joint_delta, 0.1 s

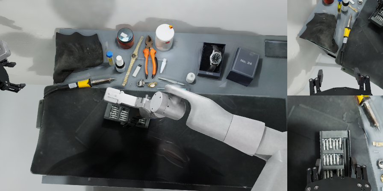R joints 71 31 -88 -100 58 53 16, 386 55 58, 9 49 -87, 98 -18 0, 67. L joints -98 76 100 -76 -42 22 -71, 460 393 202, 29 -50 -82, -87 -50 0, 70. Camera 142 -10 1208, 26 1 -97, 4 -100 0

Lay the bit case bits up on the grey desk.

R493507527485534530461490 L500500500500500500500501
